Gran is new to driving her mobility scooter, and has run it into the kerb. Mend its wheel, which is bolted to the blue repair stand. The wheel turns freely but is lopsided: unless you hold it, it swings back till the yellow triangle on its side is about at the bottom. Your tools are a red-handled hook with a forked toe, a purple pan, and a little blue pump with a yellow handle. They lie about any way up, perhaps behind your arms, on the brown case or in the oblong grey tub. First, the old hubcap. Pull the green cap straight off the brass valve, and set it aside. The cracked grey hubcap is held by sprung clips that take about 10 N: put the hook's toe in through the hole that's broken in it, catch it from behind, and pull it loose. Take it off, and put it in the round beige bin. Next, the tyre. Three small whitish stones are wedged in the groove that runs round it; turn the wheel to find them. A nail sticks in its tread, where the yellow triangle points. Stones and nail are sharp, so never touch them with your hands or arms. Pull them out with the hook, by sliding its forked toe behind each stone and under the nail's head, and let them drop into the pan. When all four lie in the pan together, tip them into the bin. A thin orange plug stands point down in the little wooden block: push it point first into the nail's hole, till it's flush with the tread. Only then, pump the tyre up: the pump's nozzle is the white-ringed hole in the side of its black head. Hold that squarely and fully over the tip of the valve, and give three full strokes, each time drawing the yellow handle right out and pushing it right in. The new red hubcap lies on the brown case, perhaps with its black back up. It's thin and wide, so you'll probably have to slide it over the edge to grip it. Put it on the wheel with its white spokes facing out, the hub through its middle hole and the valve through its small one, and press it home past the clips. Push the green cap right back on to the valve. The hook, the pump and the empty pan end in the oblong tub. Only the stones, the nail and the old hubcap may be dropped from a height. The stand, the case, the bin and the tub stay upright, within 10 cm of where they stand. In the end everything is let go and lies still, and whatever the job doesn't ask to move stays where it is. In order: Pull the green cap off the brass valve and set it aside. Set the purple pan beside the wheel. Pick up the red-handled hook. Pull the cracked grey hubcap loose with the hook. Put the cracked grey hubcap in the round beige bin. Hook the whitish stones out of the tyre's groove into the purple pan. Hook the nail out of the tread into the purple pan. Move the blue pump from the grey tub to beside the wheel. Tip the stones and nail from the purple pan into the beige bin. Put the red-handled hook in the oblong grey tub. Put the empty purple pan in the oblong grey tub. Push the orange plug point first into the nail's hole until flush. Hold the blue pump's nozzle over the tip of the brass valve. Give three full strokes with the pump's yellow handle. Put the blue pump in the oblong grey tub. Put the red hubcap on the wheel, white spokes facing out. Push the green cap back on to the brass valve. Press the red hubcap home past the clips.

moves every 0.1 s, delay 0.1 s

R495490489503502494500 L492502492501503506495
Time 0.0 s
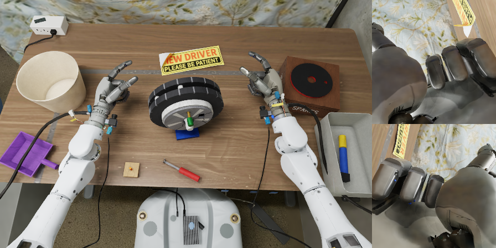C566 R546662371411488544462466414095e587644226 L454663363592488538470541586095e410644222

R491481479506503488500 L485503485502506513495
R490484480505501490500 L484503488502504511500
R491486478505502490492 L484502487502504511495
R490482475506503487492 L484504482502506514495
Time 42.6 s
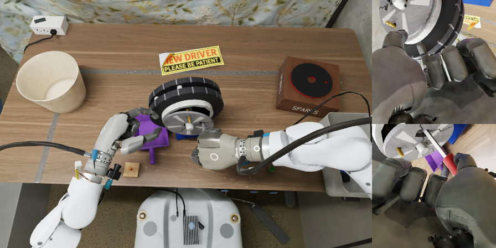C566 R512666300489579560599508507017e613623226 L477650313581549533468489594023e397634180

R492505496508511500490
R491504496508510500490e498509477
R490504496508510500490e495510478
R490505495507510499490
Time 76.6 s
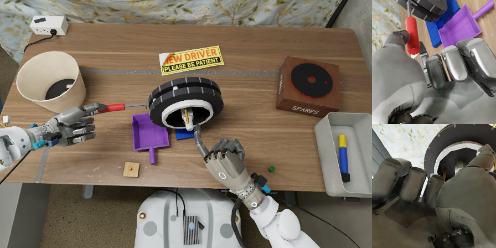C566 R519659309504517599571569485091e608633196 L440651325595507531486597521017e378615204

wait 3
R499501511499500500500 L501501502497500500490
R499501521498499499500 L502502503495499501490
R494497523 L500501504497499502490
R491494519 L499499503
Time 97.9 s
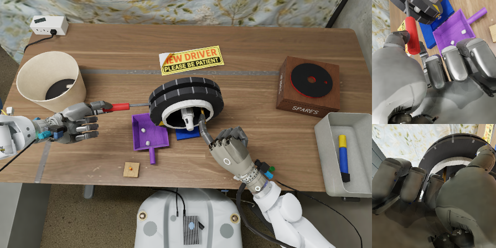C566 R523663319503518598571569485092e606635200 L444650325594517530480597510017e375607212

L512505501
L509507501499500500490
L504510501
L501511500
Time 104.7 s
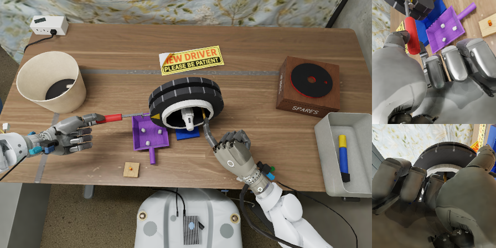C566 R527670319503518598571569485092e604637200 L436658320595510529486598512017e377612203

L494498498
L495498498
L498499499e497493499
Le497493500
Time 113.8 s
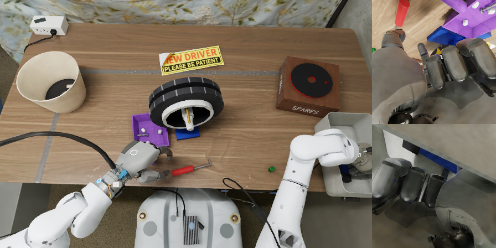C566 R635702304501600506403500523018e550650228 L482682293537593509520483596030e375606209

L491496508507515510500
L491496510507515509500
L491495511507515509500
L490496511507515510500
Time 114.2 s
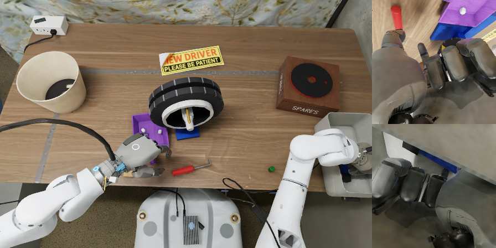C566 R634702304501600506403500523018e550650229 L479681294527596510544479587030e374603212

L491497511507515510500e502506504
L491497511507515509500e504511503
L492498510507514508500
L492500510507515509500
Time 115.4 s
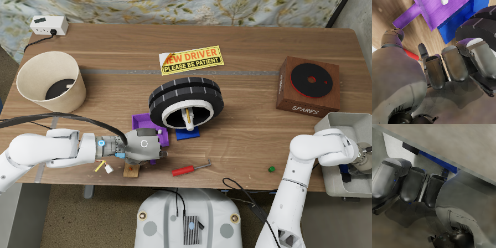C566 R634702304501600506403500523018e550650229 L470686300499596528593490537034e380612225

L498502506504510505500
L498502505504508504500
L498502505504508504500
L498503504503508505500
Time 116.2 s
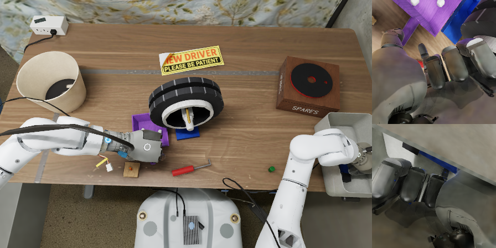C566 R634702304501600506403500523018e550650229 L468690303494593537599500516034e383614233

hold
hold
R500485500 L500508505
R500470500 L500516509
R503470501 L500514507
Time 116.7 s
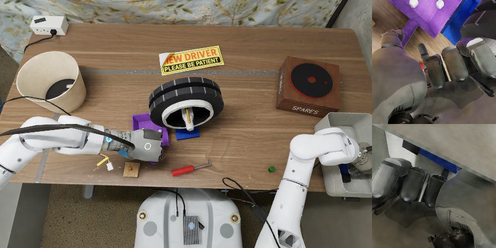C566 R633699303500600505403499523018e550650229 L468692304494592538599500515034e384614234

R504470501 L500511505
R503466499 L500512505
R504470501 L500509504
R503470501 L500507503
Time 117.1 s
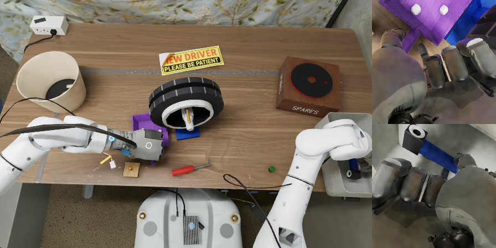C566 R634686304501600506403499522018e549649231 L468697306494593537599500515034e386617236

R502466499 L500507504
R504470500e489494511 L500506503
R502472504501496497490e488497504 L501502502500500500465
R498469506501491496490 L500500502500500500465
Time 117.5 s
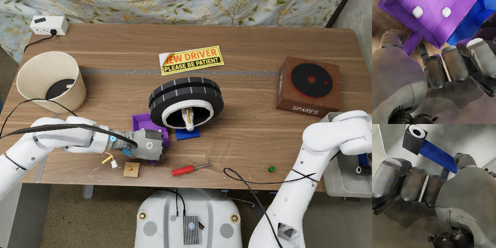C566 R634677304501600505402500521018e547649232 L468699307494593537599500515024e387618236

R498476507501487492490 L500500501500500500488
R497489509500484490490 L499500501500500500488
R496498508499482490490 L499500501500500500488
R497498508499482490490
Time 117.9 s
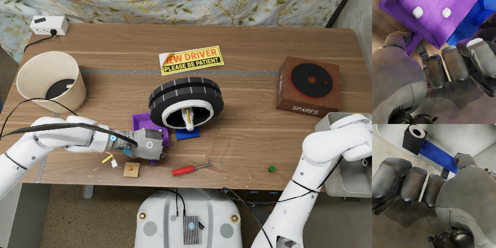C566 R631670310510599509401510498018e548651224 L468699308494593537599500515015e387618237

R497498506499482489490
R496498507499482489490
R495499506499482489490
R495499506500482490490
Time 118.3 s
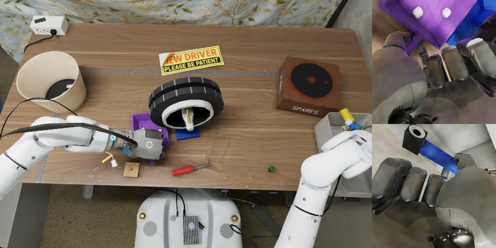C566 R629670314519597512405521475018e553654211 L467699308494593537599500515015e387618237

R495499506500482490490e525501463
R495499506500483489490e526498464
R494499506500482489490
R491500506500482490490
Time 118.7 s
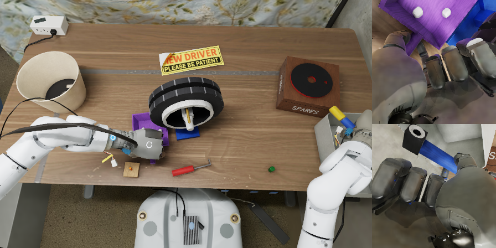C566 R624670319527594521421534450018e563654196 L467699308494593537599500515015e387618237

R493500504500482490490
R492500504500482490490
R493500503500482490490
R491500504501482490490
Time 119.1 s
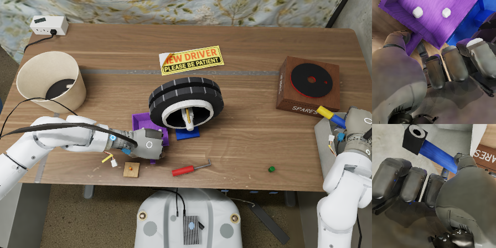C566 R619671322531590530441543432018e572651185 L467699308494593537599500515015e387618237

R490500503501482490490
R489503502500482491490
R488503502500482491490
R487503502500482491490
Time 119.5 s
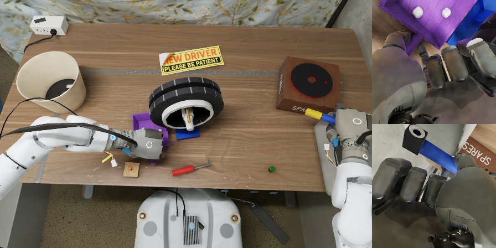C566 R612671325532586541466550421018e581646178 L467699308494593537599500515015e387618237

R485503501500481491490
R485503501500481491490
R483504500500481492490
R481504500500481493490
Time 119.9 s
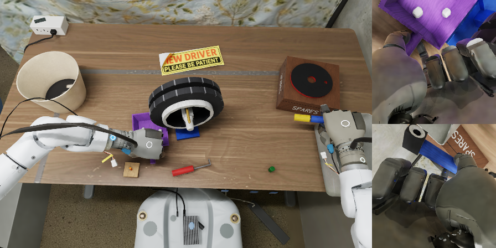C566 R605673325528582549490553416018e590641175 L467699308494593537599500515015e387618237

R480505499499481493490
R479505498498481493490
R478505497497481494490
R477504497497481494490
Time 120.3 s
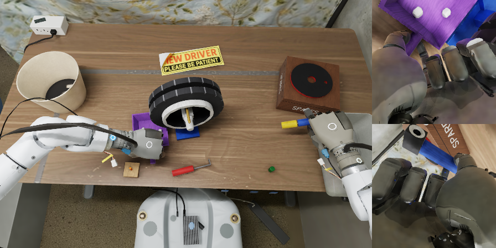C566 R594676325519582555521551417018e601634177 L467699308494593537599500515015e387618237

R476504496496480495490e529479515
R474504495495480496490e528479519
R473506494494480496490
R472506494494481497490
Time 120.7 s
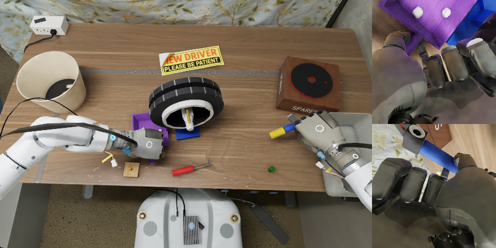C566 R583678322508585552546544422018e610627184 L467699308494593537599500515015e387618237

R472505494493481498490
R472505494492481498490
R473505493492482499490
R472505493491482499490
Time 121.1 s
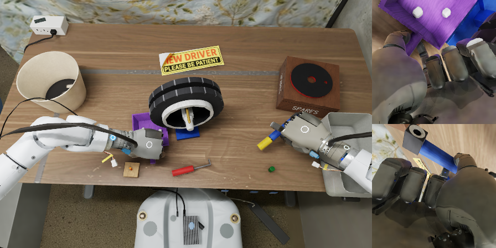C566 R571681318496590543565535432018e617621197 L467699308494593537599500515015e387618237

R472506492490482499490
R473505493490482500490
R474505494490483500490
R473505494490483499490
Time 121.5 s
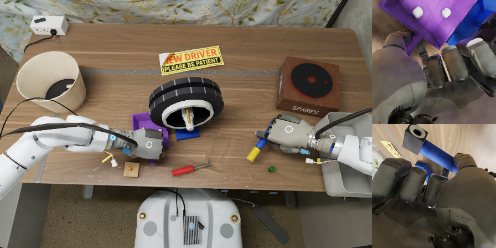C566 R560685312486596525580525446018e618618213 L467699308494593537599500515015e387618237

R472504494490483498490
R472504495490484498490
R472504496490484497490e487493552
R471505495491483495490e484490553
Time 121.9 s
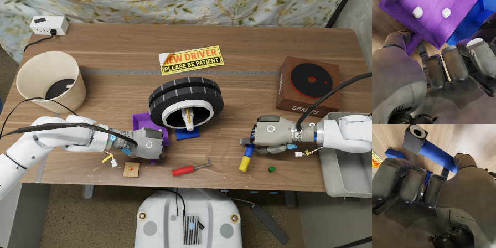C566 R550689308485599508590517460018e614619230 L467699308494593537599500515015e387618237

R476507494492484493490
R480507496494487494490
R483506498496490496490
R490503500498494497490e495489519
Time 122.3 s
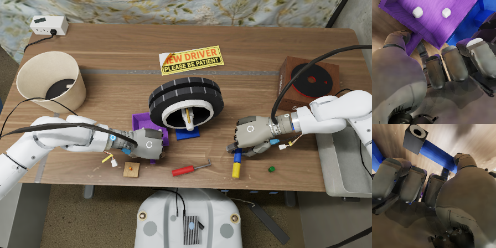C566 R541692305493600494597506477018e607618246 L467699308494593537599500515015e387618237

R497505500499497498490
R503509501
R502510500
R499508500e503491504
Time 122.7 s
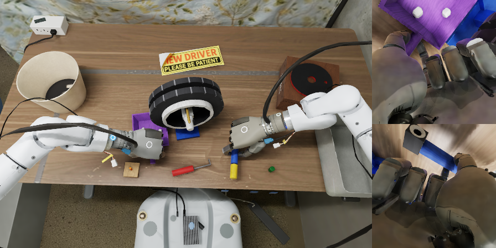C566 R539695305495600493598503481018e605615251 L467699308494593537599500515015e387618237

R499508500e504488505
R504509499
R503508499
R502505500
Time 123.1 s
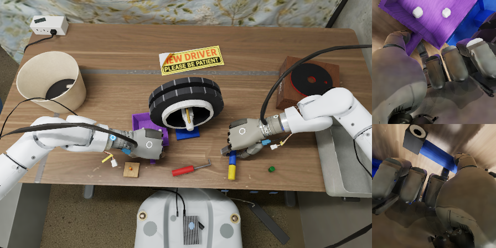C566 R539698304495600492598504481018e606613252 L467699308494593537599500515015e387618237

R501502500e501493504
Re502493504
R503500500
hold
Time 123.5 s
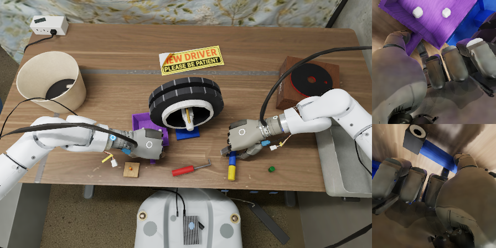C566 R539699304495600492598504481018e606612252 L467699308494593537599500515015e387618237

hold
hold
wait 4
R500504500500499501490 L500494500
R500508500500500502490 L500489499
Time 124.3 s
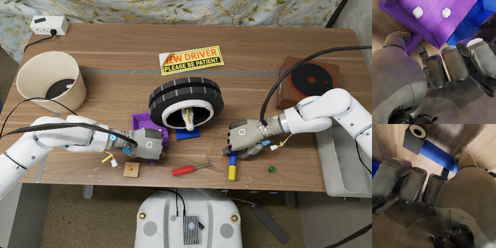C566 R539700304495600493598504481018e606612252 L467699307494593536599500515015e387617237

R499510499500501503490 L494482500
R499511499500501503490 L487478501
R500508498499500501525e501495503 L483478502
R499504499500500500525e502492504 L484480501
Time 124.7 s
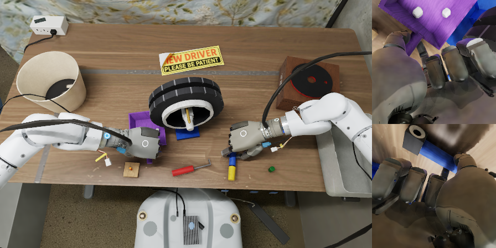C566 R538702305490599493598508480020e606612253 L464692306494593536599500515015e384614235

R502503498500500499517 L487483501
R503502498 L492490501
R502502499 L494492501
R502502499 L495491500
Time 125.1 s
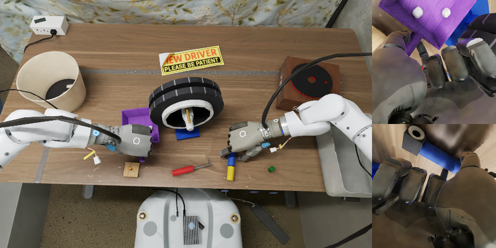C566 R538703304491599493598508480037e606611253 L460688306494593537599500515015e382610234

R502502499e501493503 L494491500
R501502499e501492504 L495492500
R502502499 L495493500
R501501499 L495493500e495490499
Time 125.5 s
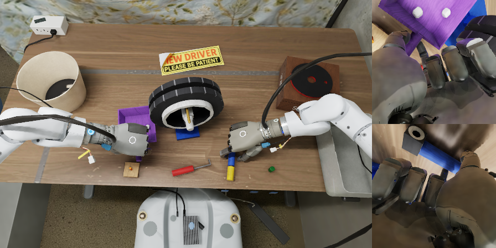C566 R538703304491599493598508480037e606609254 L458685306494593537599500515015e380608233

L495493500e495490499
L497495501
L499497501
L501498501
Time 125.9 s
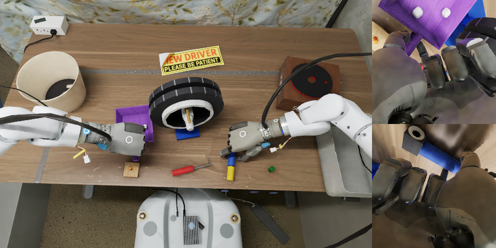C566 R538703304491599493598508480037e607609254 L456684306494593537599501515015e379606233

L501498501
L501498501
L501498501
L500498501
L500499501
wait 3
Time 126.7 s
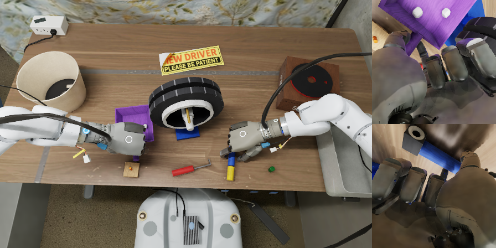C566 R538703304491599493598508480037e608608253 L456683306494593537599500515015e378604233

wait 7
R502485500 L492481508499495500490
R502468500 L484463515498490500490
R495467502505504501500 L478460521500489501490
R489475504510507501500 L478466519500490501490
R490485495509507500500 L482472516499491501490
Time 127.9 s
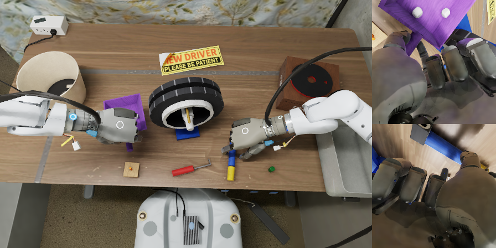C566 R538694305493600499597507476037e613604248 L451669311491594533596499529015e377599233

R487490492508509500500 L481472517499490501490
R484492492508511501500 L481471517499490500490
R484495490507510501500 L480473518499490500490e498493499
R482495488504511501500 L479475519499489500490e499496500
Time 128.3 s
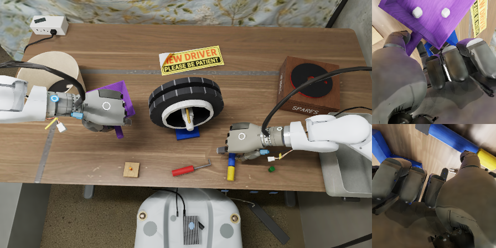C566 R534692303495599512592509463037e621601236 L444658318487595529591500542015e375594233

R478494488501512502500 L479475519498489499490
R477493489501512503500 L479478518498489499490
R477494489499512503500 L476479521498488498490
R477494488496512503500 L475481522497487498490
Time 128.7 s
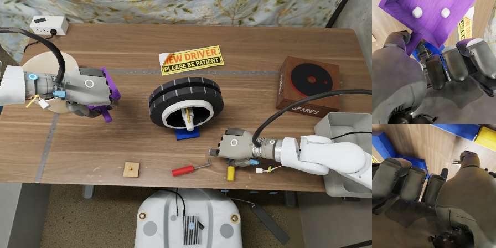C566 R528691300496599514585511449037e624600229 L438649324485596524584499554015e375592234

R477494489496511503500 L475484521497487498490
R477494490495512503500 L475489523497487497490e504506507
R476494489494513503500 L473493524496486496490e505510509
R477494491495511503500 L479496520497488496490
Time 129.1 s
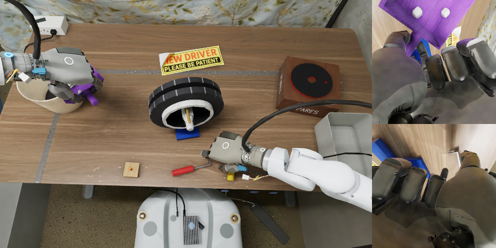C566 R520690296497600508572507431037e623602227 L426643334486598516571499571015e376592236

R477494491494510503500 L478502520497489495490
R477494492493512503500 L476505523496488494490
R478493493494510503500 L476508521496489495490
R477493491495511503500e490524499 L478510521496489494490
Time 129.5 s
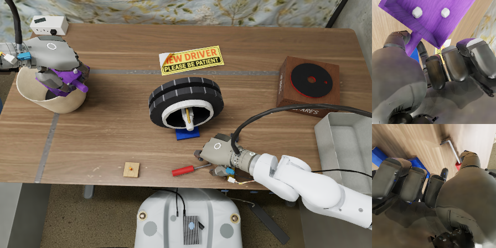C566 R513689293496600500561502421037e621608227 L417645342491599509558498581015e378594240

R476494492494514502500e487530499 L478513522496488492490
R477494492495511503500 L482512517496491493490
R477494492497512503500 L488504514497491490490
R478495493497517502500 L490495515497488487490
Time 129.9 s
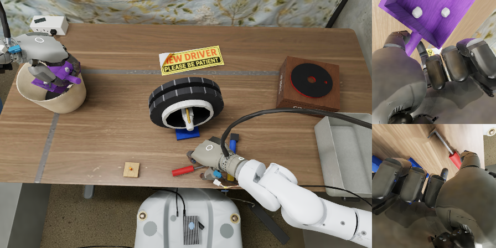C566 R508688292496600495544497410037e615618227 L410648350502600504546496589015e381596245

R473499488499518503500 L489492515497487486490
R474503488502517504500 L489492514497487486490
R479517486500510504500 L491491513497488486490
R486530489498504502500 L491491512496488486490
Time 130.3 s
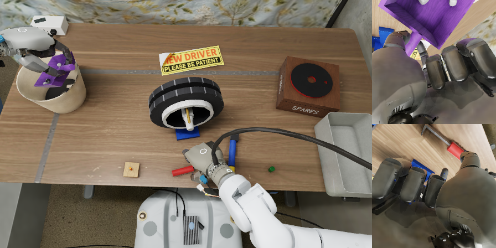C566 R501689290493600499524501403037e607631226 L407644355520598503530492595015e382597246

R495520497 L491492512496488486490
R498506500 L491492512497487486490
R498498502 L491493512497487486490
R498498502 L491493510496488486490
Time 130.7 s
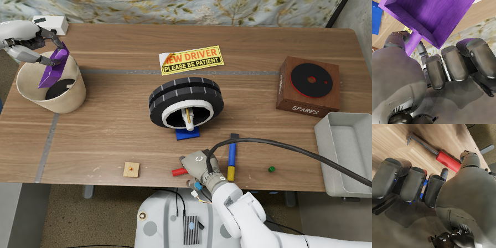C566 R500696287493600497522499402037e603635224 L403638362542591505507491599015e382599246

R498498502 L492493511497488486490
R498498502 L492493511497488486490
R499498502 L492494508498489486490
R500498502 L490495507499489486490
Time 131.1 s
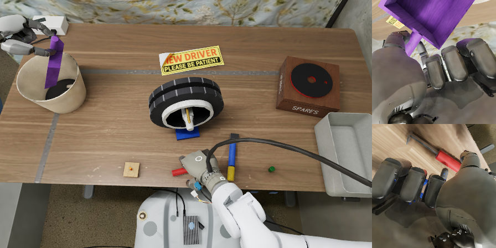C566 R499696287493600497522499402037e603635224 L400633367559580511488495599015e382602242

R500498501 L489498503500488486490
L488501499502488486490
L486507493504489486490e496518474
L486511490505490487490e498519474
